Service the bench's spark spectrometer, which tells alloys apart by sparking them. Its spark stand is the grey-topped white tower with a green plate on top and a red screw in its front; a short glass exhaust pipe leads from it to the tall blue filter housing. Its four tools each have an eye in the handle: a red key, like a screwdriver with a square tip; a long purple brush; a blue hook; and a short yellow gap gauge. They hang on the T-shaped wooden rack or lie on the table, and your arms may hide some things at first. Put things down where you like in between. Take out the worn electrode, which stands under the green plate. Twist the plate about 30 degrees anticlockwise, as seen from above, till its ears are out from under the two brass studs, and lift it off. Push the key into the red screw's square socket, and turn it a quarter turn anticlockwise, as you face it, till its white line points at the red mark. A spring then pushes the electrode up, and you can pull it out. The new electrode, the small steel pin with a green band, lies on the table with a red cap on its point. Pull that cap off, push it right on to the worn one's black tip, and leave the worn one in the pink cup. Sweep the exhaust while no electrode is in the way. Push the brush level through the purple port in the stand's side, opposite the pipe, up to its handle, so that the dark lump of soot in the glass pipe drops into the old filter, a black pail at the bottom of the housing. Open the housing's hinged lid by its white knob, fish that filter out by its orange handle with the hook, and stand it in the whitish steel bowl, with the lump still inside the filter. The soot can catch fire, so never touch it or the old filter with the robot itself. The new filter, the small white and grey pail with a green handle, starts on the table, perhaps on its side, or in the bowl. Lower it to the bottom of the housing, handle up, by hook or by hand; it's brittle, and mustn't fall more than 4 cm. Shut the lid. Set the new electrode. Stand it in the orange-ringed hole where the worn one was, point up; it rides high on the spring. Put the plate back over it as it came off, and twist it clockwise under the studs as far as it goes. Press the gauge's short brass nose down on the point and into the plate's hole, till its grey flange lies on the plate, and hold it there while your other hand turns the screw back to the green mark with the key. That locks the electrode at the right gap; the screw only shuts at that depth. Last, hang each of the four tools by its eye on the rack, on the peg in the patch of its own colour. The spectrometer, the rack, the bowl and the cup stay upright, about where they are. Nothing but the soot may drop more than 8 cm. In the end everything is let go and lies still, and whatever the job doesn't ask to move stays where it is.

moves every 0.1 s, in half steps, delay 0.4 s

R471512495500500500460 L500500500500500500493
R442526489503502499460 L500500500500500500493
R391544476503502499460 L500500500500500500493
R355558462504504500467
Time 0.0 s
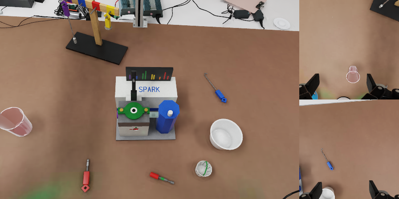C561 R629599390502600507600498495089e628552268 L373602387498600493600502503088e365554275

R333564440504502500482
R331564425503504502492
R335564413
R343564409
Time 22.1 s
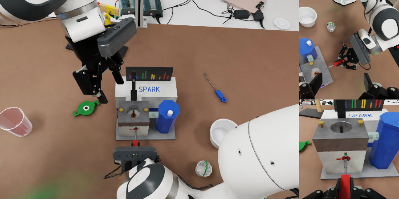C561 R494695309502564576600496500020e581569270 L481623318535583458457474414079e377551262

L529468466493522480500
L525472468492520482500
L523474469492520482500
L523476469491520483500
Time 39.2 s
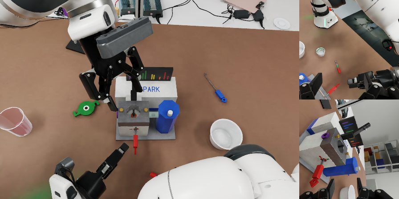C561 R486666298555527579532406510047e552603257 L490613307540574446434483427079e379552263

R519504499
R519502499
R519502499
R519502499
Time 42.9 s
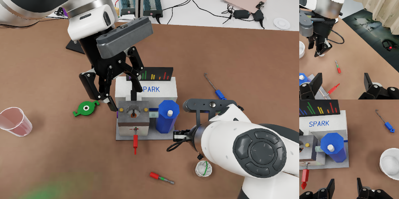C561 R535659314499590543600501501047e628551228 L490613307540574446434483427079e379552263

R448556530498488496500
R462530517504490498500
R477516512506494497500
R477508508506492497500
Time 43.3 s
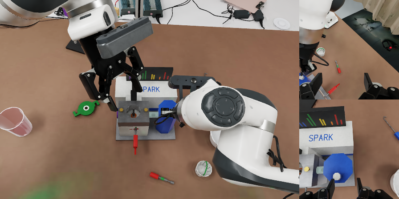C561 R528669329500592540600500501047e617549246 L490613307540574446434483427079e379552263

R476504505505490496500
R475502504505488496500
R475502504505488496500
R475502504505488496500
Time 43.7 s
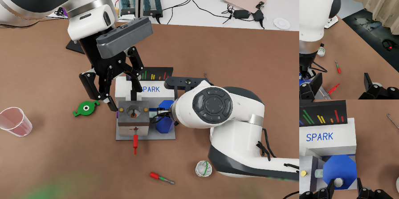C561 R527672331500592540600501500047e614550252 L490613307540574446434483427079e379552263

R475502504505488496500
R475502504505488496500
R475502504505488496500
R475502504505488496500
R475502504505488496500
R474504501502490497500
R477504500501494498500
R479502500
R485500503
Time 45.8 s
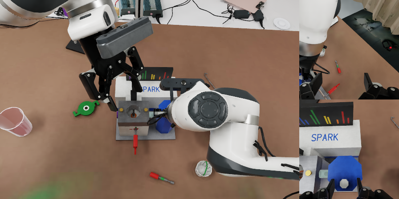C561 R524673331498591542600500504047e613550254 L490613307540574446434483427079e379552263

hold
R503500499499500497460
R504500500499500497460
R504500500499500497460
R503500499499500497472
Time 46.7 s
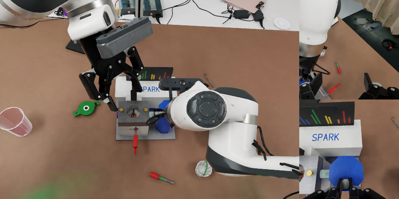C561 R524673331498591542600500504017e613551254 L490613307540574446434483427079e379552263

hold
hold
hold
hold
hold
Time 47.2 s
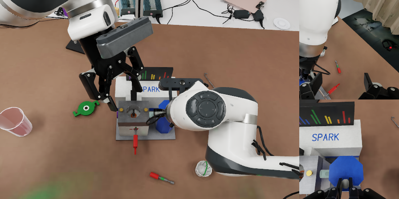C561 R524673331499591542600499504017e613551254 L490613307540574446434483427079e379552263

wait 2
R503492506487500499490
R504482514475498499490
R503470523460500497490
R502462532453500498490
R502458540450500499490
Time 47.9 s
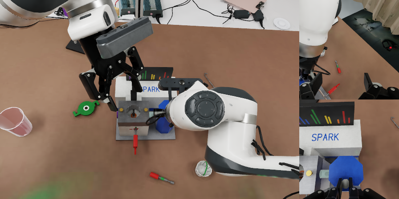C561 R524673331500591542600499504017e613551255 L490613307540574446434483427079e379552263

R501456549450500499490
R500458560449500500490
R499460569449502500490
R499466578451502501490
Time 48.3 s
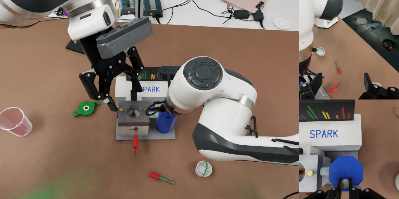C561 R524670332501597523600498504017e612551258 L490613307540574446434483427079e379552263

R498472587450504503490
R499480594451504504490
R498488603453504505490
R498500607454504503490
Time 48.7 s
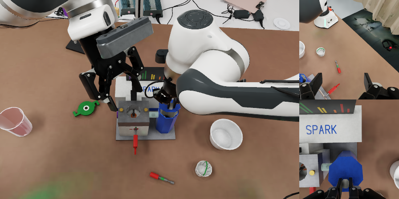C561 R524665336504600492600496505017e609555270 L490613307540574446434483427079e379552263

R497510609459504504490
R497516600472504505490
R496526595476506505490
R495532588484506504490
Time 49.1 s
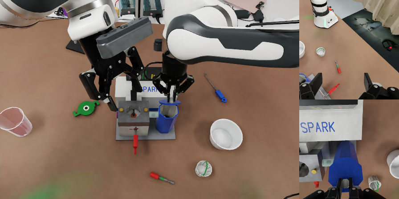C561 R523662340506594467600496505017e605563285 L490613307540574446434483427079e379552263

R496536579485506503490
R496536570489506503490
R496536562490506501490
R496536555492506502490
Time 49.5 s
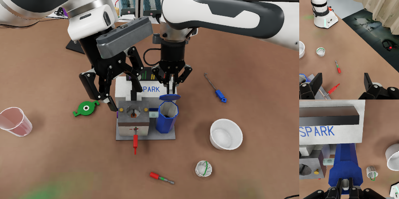C561 R523661346506585448600496505017e600576300 L490613307540574446434483427079e379552263

R499534541496504502490
R502532529500502504490
R503528523
R502524517
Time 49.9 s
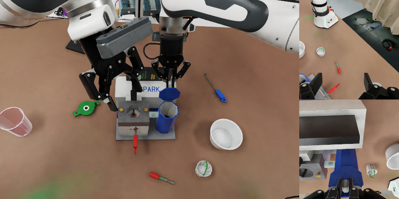C561 R523663352505580440600497505017e597587307 L490613307540574446434483427079e379552263

R502524517
R502524517
R502524517
R502524517
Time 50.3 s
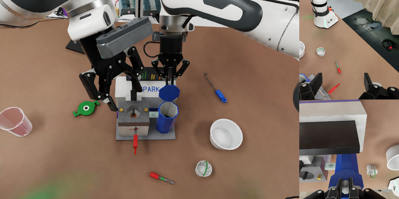C561 R523664353505579438600498505017e596591310 L490613307540574446434483427079e379552263

R502524517
R502524517
R502524517
R508520509517498503530
R513514501529498503530
R512486519538498502530
R519448532540496498519
R545400514545480510507
R561374494548464525500
R582374446544446532500
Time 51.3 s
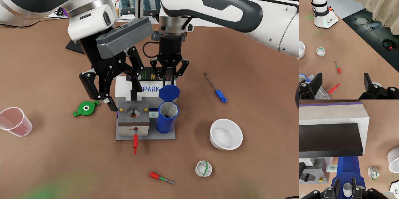C561 R522666354504581442600499504034e597588308 L490613307540574446434483427079e379552263

R603380403541436533500
R600412359538430529500
R589444332537430528500
R570490316538430527500
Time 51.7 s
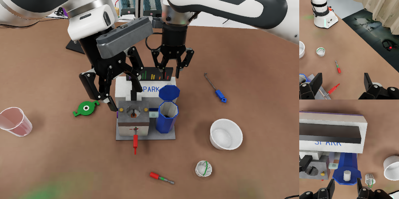C561 R524649356502591460598507520046e603572295 L490613307540574446434483427079e379552263

R556524313539430525500
R538564323539430520500
R525588334539430520500
R508614354540430519500
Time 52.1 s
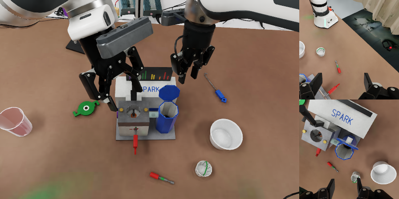C561 R533634334500596473580516558046e613554267 L490613307540574446434483427079e379552263

R497628373538430518500
R485644394528450516500
R473654408518472513500
R472658437513488510500
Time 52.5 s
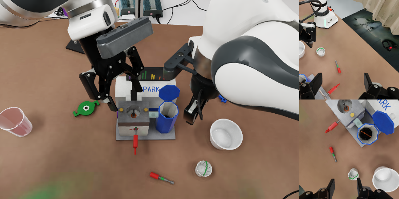C561 R534642309500599486553512584046e619549241 L490613307540574446434483427079e379552263

R469662459510496506500
R464660470504504505500
R460660477502508504500
R467626490500508504500
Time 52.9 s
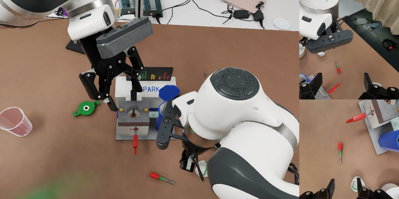C561 R530666288498600499526501597046e622550231 L490613307540574446434483427079e379552263

R473594498497508505500
R481564505497508505500
R485542510501510505500
R486522513503508506500
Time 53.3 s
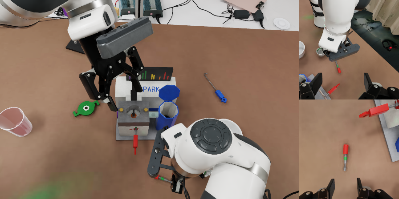C561 R526685282499600503525498597046e616550240 L490613307540574446434483427079e379552263

R486510513503506506500
R489502515503506506500
R490498517505506507500
R490498517506506506500
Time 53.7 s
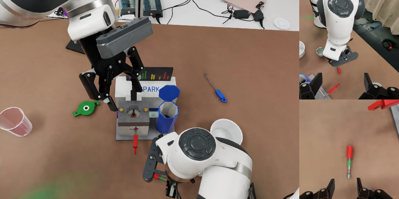C561 R525696280500600499527501596046e609551253 L490613307540574446434483427079e379552263

R493500517506506506500
R493500517504506505500
R493500517504506505500
R493500517503506506500
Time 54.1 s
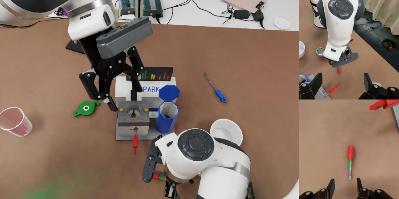C561 R524697280499600499527501596046e608552254 L490613307540574446434483427079e379552263

R494500515504504505500
R494500515504504505500
R494500515504504505500
R494500515504504505500
R494500515504504505500
R495500513503504506500
R497502510502504504500
R500504504
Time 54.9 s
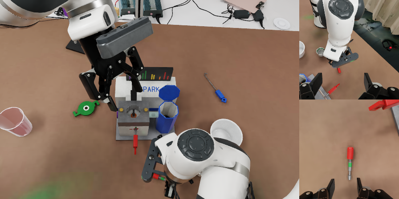C561 R524697280499600499527501596046e608552254 L490613307540574446434483427079e379552263

R503504499
R501504498
R501504498
R501504498
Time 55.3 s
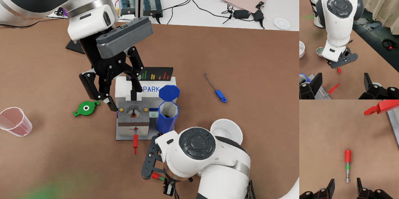C561 R523696282497600501529500596046e608552255 L490613307540574446434483427079e379552263

R503504499
R503504499
R503504499
R503504499
R499528502501502503486
R494554503501504505486
R495576501500506504487
R498584499495506504500
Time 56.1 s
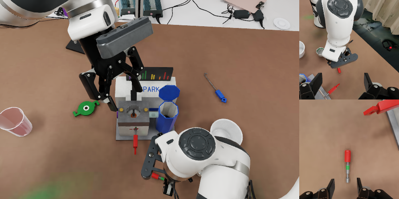C561 R523697282497600501529500596046e608552256 L490613307540574446434483427079e379552263

R501580498492504502500
R499566497495502501500
R497550498
R494536499
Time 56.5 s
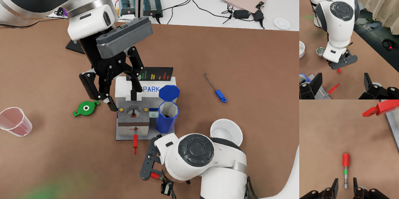C561 R522703283495600504531498595032e605554262 L490613307540574446434483427079e379552263

R493522500
R494518503
R495518504
R495516504
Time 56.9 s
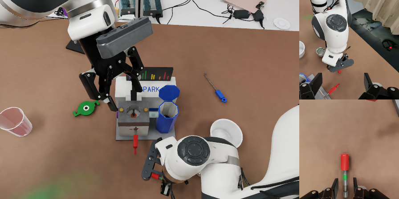C561 R522713283494600501532501595032e600558272 L490613307540574446434483427079e379552263

R503516502501500498500
R509512501500500496500
R508508502
R505506503
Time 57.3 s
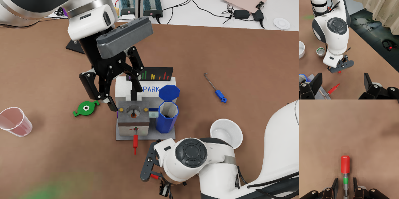C561 R522715282494600501531500595032e599560274 L490613307540574446434483427079e379552263

R504504505
R504504505
R504504505
R504504505
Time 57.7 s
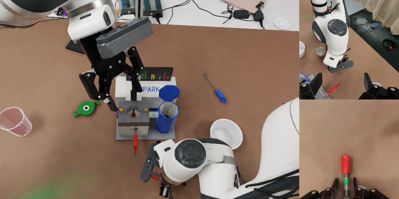C561 R522716282495600501531501595032e598560275 L490613307540574446434483427079e379552263

R505504503
R505504503
R508504502
R508504502
R508504502499500497468
R508504502499500497468
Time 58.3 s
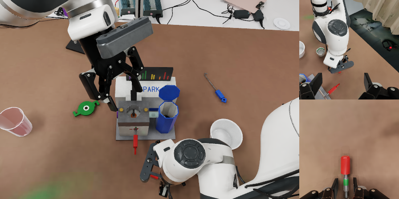C561 R522716282495600501531500595032e597560274 L490613307540574446434483427079e379552263

R508504502499500497470
R512500500499502497486
R512500500499502497491
R512500500499502497491
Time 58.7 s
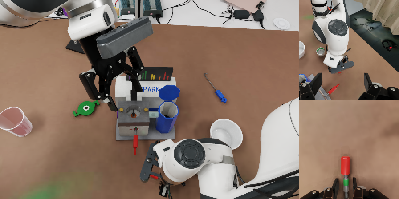C561 R521716282495600501531500595015e597560274 L490613307540574446434483427079e379552263

R512500500499500497491
R512500500
R512500500
R512500500
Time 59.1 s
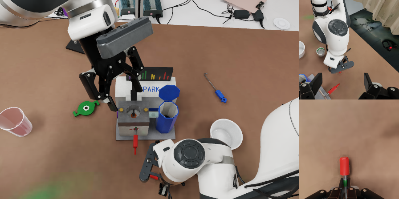C561 R521716282495600501531500595010e598560274 L490613307540574446434483427079e379552263

R512500500
R512500500
R512500500
R512500500
R512500500
R522468499499502495491
R530436497498502492491
R508388482507508500491
R482348471522514510491
R460322461536524521491
R454312452548530525491
R452306467552536530491
R450304483553540536491
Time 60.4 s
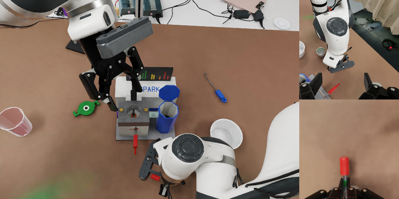C561 R521709280496600497536504593010e602558270 L490613307540574446434483427079e379552263

R451302513550540541491
R449302535548540544491
R453306561544538548491
R454306575539536553491
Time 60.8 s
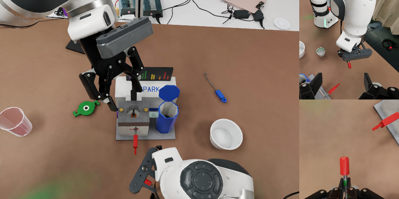C561 R511685271485598514549495587010e612551243 L490613307540574446434483427079e379552263

R469320598536534553491
R483334613534530552491
R497370605529524545491
R509402591525518537491
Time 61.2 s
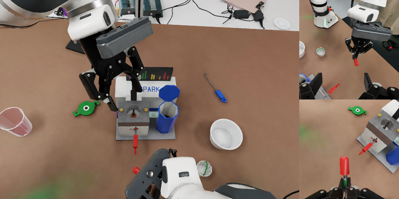C561 R503660275471588538566489574010e624553220 L490613307540574446434483427079e379552263

R512436558519510527491
R510454531515506518491
R506462513512502512491
R503462506511500509491
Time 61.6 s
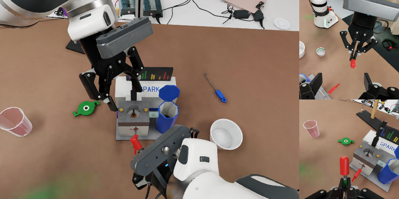C561 R499640289460575553578497562010e627557209 L490613307540574446434483427079e379552263

R501462505511500509491
R501464505511500509491
R501464505511500509491
R501464505511500509491
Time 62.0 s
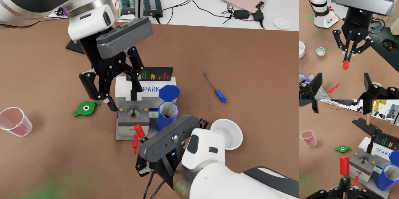C561 R500638294458571557581500559010e627558207 L490613307540574446434483427079e379552263

R501464505511500509491
R501464505511500509491
R504468505509500508491
R507478504507500504491
R506488501
R504496498
hold
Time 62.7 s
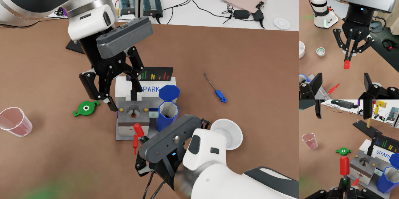C561 R499635294456568559580500560010e628559206 L490613307540574446434483427079e379552263

hold
hold
hold
hold
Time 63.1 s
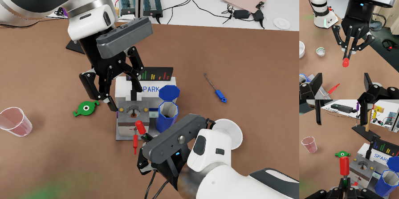C561 R500633295456567560581499559010e629560204 L490613307540574446434483427079e379552263

hold
hold
hold
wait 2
L511516485500500500460
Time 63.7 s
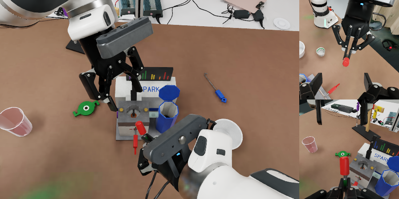C561 R500633294456567560580500559010e629560204 L490613307540574446434483427079e379552263

L522532471502500501460
L522532471502500501460
L525538466502500501477
L523536469500498500493
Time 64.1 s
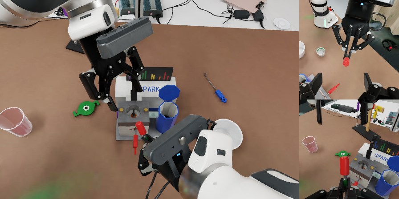C561 R500633294456567560580500559010e629560204 L490613307540574446434483427078e379552263

L522532474
L517524480
L516520481
L516516484
